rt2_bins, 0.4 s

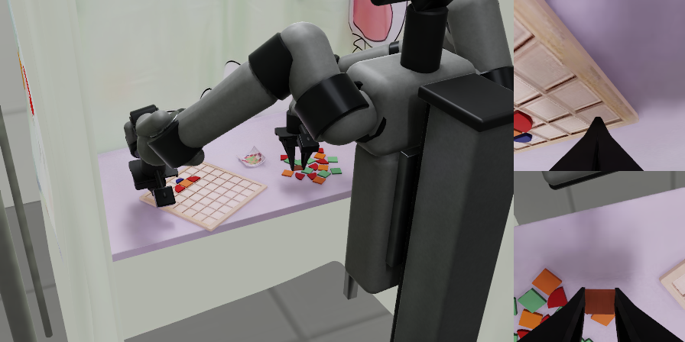R 417 -55 62, -13 5 -99, 28 96 2, 24. L 539 274 18, 36 -3 -93, 9 100 0, 0. Camera -724 656 867, 76 -40 -52, -46 -89 0

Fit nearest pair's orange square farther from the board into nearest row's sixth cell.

0 132 161 129 126 140 76 202 128 129 128 128 128 128 255
